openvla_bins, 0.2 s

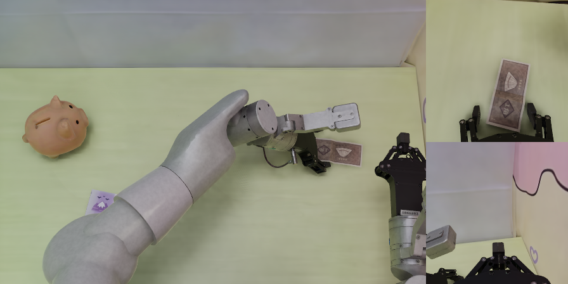R 315 -3 865, 9 -92 39, 100 8 -3, 0. L 217 10 1060, 63 15 76, 13 95 -30, 70. Camera 1027, 0 -30 -95

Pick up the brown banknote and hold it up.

128 128 128 128 128 128 0 128 128 128 128 128 128 246
